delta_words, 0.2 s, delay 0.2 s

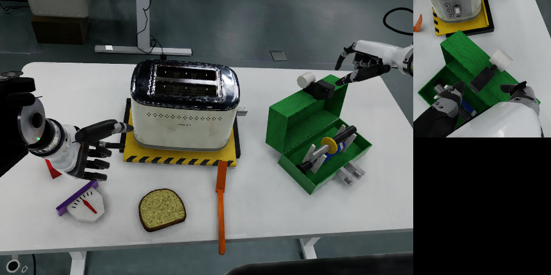R 356 470 589, -51 86 10, 17 -2 99, 44, tips 25 124 186, 28 184 203, 3 129 154, -17 138 147, -37 148 142. L -86 507 392, 79 30 53, -35 94 0, 45, tips -27 98 198, -31 176 207, -4 124 152, 14 136 145, 32 148 139. Camera 690, 9 77 63, 99 -12 0

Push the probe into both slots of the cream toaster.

R right 73 down 51 near 27 tipaway 8 ccw 25 tipright 14 close 8t499501500i499498500 L right 0 close 1t500500500i500500500
